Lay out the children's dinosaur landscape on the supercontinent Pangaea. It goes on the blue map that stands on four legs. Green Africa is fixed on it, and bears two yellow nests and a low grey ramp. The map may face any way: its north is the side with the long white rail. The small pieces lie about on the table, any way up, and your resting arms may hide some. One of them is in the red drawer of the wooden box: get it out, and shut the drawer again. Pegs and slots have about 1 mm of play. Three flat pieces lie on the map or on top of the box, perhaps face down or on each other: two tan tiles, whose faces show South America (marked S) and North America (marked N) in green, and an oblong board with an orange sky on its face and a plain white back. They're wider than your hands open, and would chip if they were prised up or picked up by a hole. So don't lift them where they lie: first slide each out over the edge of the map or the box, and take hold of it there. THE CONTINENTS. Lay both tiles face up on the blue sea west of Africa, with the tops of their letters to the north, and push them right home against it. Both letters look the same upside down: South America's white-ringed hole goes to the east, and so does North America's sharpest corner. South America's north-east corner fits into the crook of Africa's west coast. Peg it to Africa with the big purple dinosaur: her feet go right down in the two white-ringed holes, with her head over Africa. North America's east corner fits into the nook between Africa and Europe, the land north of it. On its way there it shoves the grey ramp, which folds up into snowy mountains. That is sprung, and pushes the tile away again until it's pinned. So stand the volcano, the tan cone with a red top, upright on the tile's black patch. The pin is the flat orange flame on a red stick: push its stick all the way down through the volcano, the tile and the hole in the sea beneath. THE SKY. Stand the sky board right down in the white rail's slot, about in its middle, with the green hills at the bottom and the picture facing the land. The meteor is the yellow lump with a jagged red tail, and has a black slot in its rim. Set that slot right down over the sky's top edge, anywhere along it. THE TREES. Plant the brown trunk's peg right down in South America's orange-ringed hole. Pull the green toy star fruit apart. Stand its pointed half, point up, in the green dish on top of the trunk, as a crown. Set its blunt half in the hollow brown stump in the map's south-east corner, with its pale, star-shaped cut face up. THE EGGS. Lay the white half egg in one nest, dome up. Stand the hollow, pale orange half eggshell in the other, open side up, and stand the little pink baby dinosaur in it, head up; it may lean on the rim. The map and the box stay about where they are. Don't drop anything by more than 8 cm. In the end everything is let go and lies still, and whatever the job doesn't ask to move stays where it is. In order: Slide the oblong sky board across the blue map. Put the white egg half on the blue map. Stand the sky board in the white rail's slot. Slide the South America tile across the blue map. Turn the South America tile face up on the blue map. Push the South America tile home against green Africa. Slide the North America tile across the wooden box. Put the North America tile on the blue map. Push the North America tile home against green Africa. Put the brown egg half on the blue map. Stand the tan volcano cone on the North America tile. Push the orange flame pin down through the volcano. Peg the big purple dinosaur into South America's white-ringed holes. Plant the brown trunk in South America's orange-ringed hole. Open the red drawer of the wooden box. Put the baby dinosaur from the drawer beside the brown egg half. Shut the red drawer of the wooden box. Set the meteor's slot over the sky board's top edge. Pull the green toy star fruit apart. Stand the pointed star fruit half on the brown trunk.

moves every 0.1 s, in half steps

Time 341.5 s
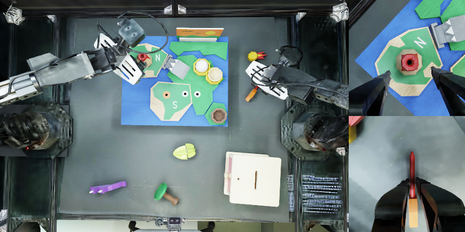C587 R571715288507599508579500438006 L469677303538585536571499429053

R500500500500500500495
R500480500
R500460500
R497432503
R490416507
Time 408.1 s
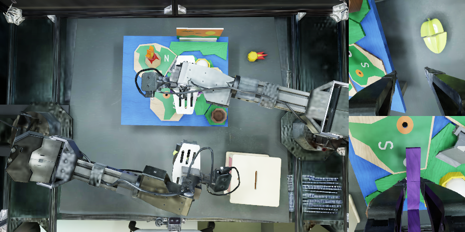C587 R506681278502600502503498600016 L504680233504593537485537408037

L516502496510502493500
L514502495509502492500
L511500497507502493500
L508496500506502494500
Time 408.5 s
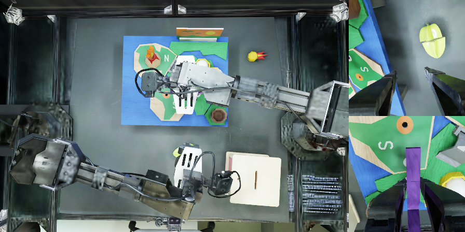C587 R506681278502600502503498600016 L505682232506592539484539409037

L504494501506500494500
L506492503506500494500
L504492501504500496500
L503492503
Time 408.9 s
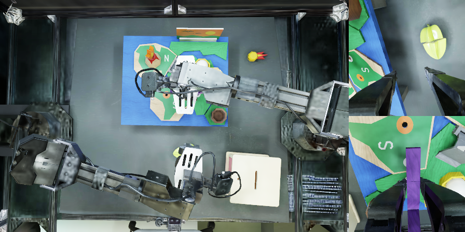C587 R506681278502600502503498600016 L506682232507592540484540410037

L503494503
L501494501
L500494500
L500496500
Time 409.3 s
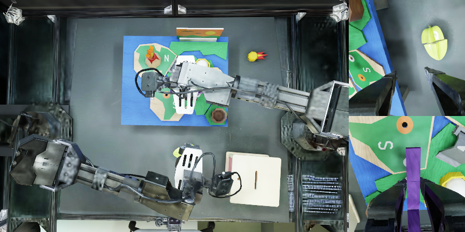C587 R506681278502600502503498600016 L506682232508591541485541410037

L500496500
L500496500
L500496500
L500496500
L500496500
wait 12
R503504500
R504508499
R504512496497500500490
R506512497
R503506497
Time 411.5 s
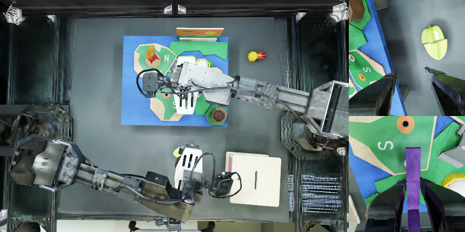C587 R507683278502600501503499600016 L506681232508591541485541410037

hold
hold
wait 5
R500498500
R500500500
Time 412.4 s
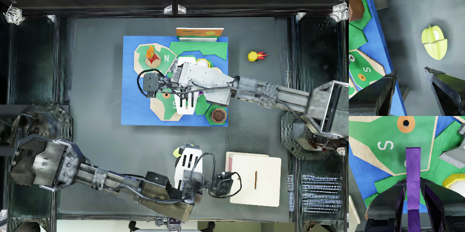C587 R507684277502600500503500600016 L506681232508591541485541410037

R500502500
hold
R500502500
R500504500
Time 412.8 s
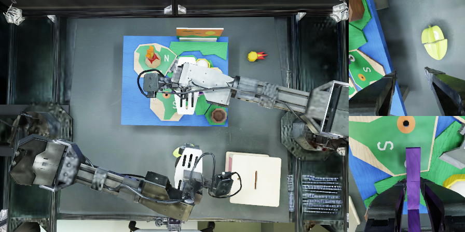C587 R507685277502600500503500600016 L506681232508591541485541410037

R500504500
R500504500
R500506500
R500508500
